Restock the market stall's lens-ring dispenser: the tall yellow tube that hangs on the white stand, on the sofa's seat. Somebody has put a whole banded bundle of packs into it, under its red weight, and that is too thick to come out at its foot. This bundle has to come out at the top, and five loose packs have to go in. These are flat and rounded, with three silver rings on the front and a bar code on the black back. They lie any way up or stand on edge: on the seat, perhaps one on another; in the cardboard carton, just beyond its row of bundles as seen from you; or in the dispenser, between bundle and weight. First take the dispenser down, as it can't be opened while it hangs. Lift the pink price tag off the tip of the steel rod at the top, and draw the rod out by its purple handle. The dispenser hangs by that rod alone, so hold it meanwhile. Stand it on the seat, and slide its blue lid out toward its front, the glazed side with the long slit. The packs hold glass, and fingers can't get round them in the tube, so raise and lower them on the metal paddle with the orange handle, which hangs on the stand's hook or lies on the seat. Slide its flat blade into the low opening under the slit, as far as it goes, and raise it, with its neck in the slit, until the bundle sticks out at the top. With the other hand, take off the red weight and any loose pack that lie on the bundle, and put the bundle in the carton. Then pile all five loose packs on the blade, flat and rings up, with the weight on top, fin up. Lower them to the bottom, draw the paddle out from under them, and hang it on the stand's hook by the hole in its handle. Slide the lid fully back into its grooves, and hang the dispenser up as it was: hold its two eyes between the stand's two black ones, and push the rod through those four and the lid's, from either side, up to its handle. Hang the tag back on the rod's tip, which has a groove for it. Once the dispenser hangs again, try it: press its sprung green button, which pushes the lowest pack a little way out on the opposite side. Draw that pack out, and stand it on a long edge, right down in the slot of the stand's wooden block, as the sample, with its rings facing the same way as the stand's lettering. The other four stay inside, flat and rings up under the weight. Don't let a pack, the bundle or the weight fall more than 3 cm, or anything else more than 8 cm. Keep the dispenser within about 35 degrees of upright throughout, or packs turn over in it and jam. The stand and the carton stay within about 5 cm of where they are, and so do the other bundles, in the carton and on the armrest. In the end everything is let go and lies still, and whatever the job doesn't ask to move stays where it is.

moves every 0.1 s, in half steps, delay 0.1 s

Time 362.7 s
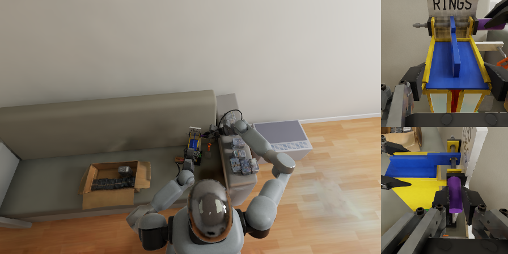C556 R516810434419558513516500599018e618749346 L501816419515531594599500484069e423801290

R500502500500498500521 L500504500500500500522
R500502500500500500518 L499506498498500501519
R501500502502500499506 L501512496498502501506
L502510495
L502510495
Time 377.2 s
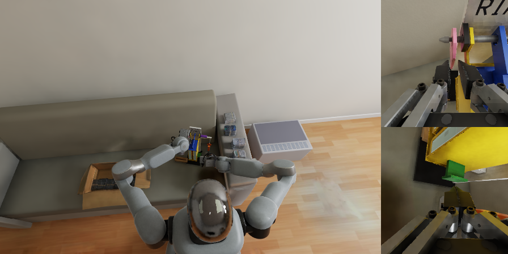C556 R517847411462575554504443582000e622751341 L490814432511578561598500482016e405744334

L456468454509534495500e411446432
Re496484512 L429500456511548496500e403442408
Re494482513 L429516462514560497500
L437546472509560501500
L455554487507562502500
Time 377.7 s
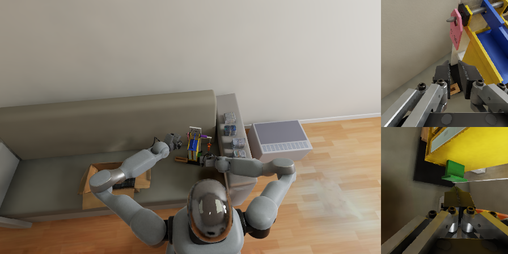C556 R517847411463575554504443582000e622750343 L478813423544571556578501437016e390735321

L471568502501560504540
L478578516499558509540
R497516514e482488519 L495576521499558509540
R493532528e470494528 L497572520499556509540
R493530528 L499568515497554510540
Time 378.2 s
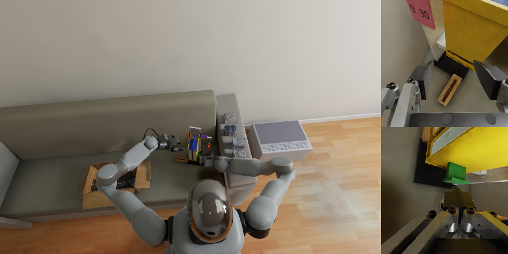C556 R515850413461575554504443582000e619749345 L480830422565573522528503404071e400737331

R491522522499502496500 L503566509495554508527
R481510513 L505560509496552508512
R480504509 L505560509497550510500e645568564
R479500506 L492536514498526507500
R476500504e477492519 L486510520
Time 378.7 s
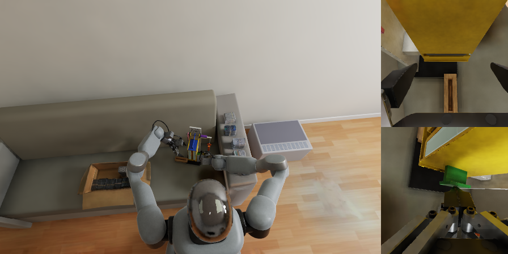C556 R512853416463576554503444583000e613750349 L487844420563576487480499402098e425747347

R474500505e474488522 L477500513
R475498507 L495498504
R485498505 L498498505
R495498504 L498498505
R513498500
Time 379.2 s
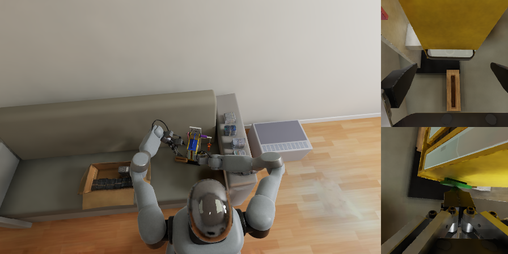C556 R508853417463576553504444583000e610749351 L484844422563577489483500402098e428749348

R525498497
R535500496
R535500496e516474498
R532488484e523466498
R533476473
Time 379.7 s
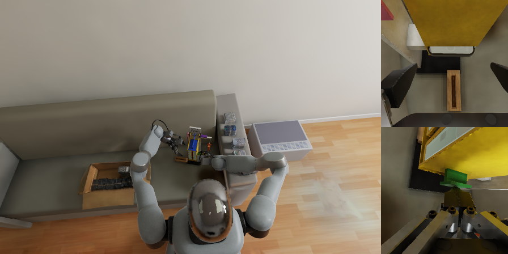C556 R514852416463576554504443582000e614746350 L484844422563577489483500402098e428749348

R526462454
R517452443
R505466462
R501490485e503482503
R504500499e496486506
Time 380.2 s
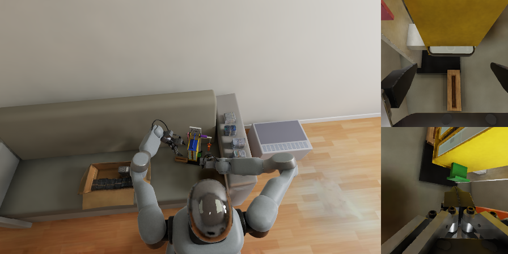C556 R518844407463576554504444583000e621741346 L484844422563577489483500402098e428749348

hold
hold
hold
L518522496
L534542494
L536548489
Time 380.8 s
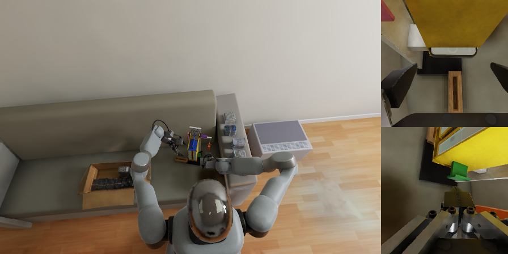C556 R518845407463576554504444582000e621739347 L488847421564576489483500402098e430750348

L524540491
L516532496
L515530495
L505520496
L496508499
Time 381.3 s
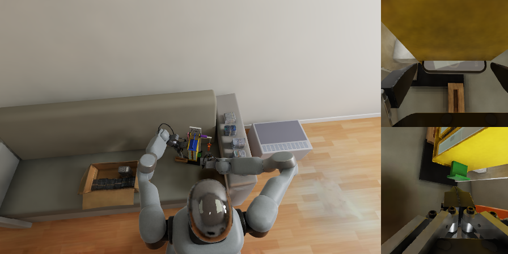C556 R518844407463576554504444582000e621739347 L494855420564576489483500402098e436755349

L494504500501502502460
L496504499501502502460
L497504499500500500460
L496504499500500500460
L497504499500500500460
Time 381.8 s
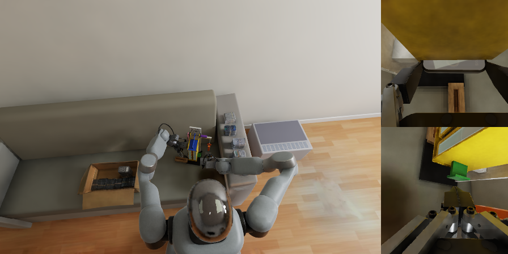C556 R518844407463576554504444582000e621739347 L494854420564576489482500402083e436755349

L497504499501500502460
L497504499
hold
L491502499
L485502501
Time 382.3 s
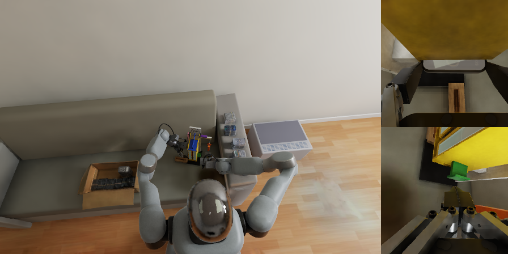C556 R518844407463576554504444582000e621739347 L494854420564576489482501402083e436755349

L479502501
L478504504
L485504501
L492504501
L496502499
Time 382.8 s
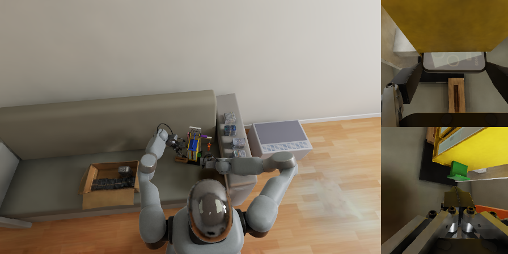C556 R518844407463576554504444582000e621739347 L491854421563576489482501402083e436756349

L496502499
L496504499
L496502499
L496502499
L496502499
L496502499
L496502499
L497502499
L497502499
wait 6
L485502501499500503490
L474500503500500506490
L468500505501500508490
L466498506502500510490
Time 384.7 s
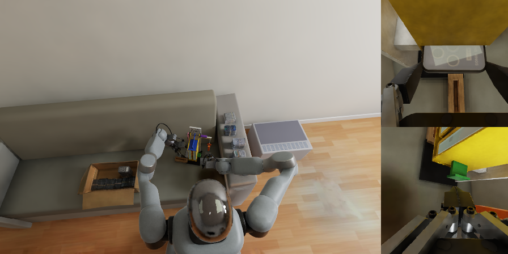C556 R518844407463576554504444582000e621739347 L487854421561578489482500402083e434753349

L461490504506502521490
L456482501510504533490
L480476497523524523490
L491488488533542516490
L485502482535546515490
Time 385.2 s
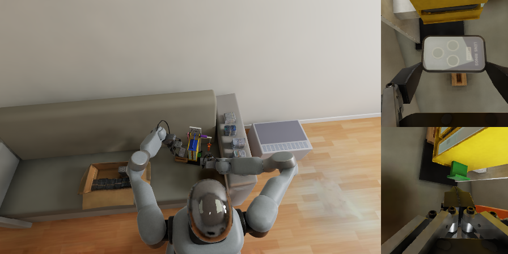C556 R518844407463576554504444582000e621739347 L473854423541591498469512406083e423742347

L488498485536548512490
L499498485535546515490
L499502485537544519490
L511502483537542520490e470474483
L514504480536540523490e473480484
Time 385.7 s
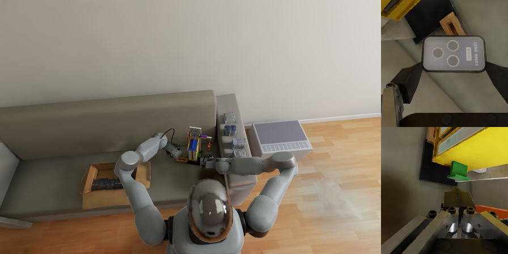C556 R518844407463576554504444582000e621739347 L466856422525595519431531434083e414732344

L524504483536538523490
L526504484536538523490
L522508485537536525490
L521510488535534526490
L528512490534536524490
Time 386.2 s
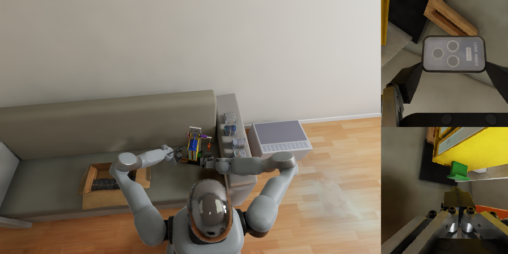C556 R518844407463576554504444582000e621739347 L467859421512588547408527472083e412730343

L528510494534534524490
L523516494532532524490
L526520495532532524490
L523520498533532526490
L521520499533532526490
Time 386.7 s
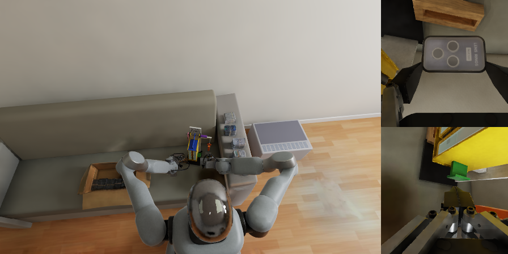C556 R518844407463576554504444582000e621739347 L472862423511570571401507509083e419733347

L513512500518518515490e511530502
L502504499e491516493
L500492506
L504494505
L504494505
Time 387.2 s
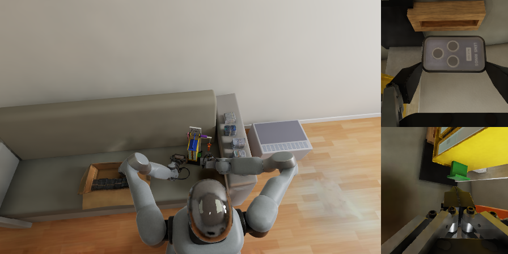C556 R518844407463576554504444582000e621739347 L473864422513565575402499518083e422738348

L504494505
L503494503
L503498501
hold
L504500499
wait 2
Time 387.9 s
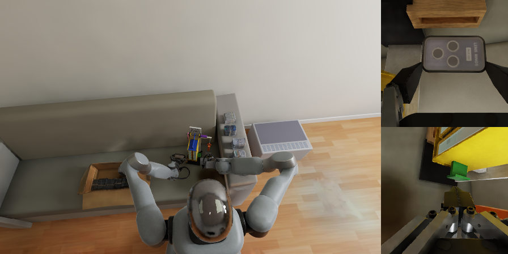C556 R518844407463576554504444582000e621739347 L473864423513565575401499517083e422739348

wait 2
L505518496505500496490
L509536495508500493490
L505540490
L497526499e482542479
L498516507e477538477
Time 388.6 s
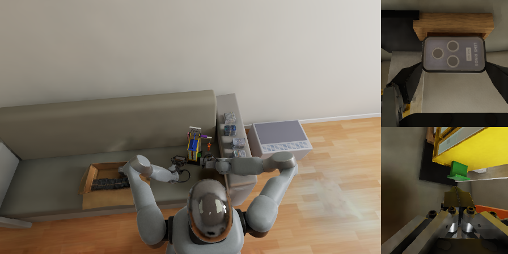C556 R518844407463576554504444582000e621739347 L476869422516562577402502519083e423745347

L490520502
L494510502
L496506499
L497504499
L497504499
